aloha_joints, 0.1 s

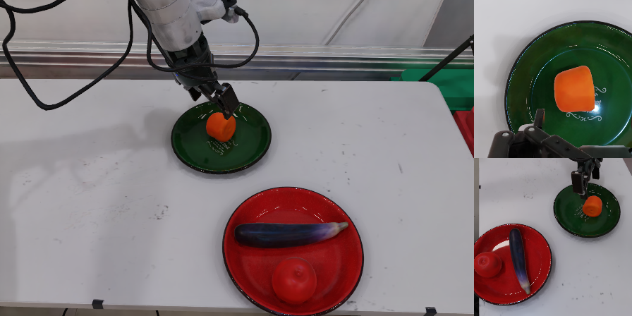R joints -137 -56 -19 -86 -74 -84 36, 606 128 109, 27 -7 -96, -20 -98 2, 88. Camera 141 -191 627, 55 31 -77, 48 -88 -1
[-2.383, -0.983, -0.327, -1.506, -1.293, -1.473, 0.627, 1.00]

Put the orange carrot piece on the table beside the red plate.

[-2.409, -1.032, -0.351, -1.465, -1.306, -1.473, 0.688, 1.00]
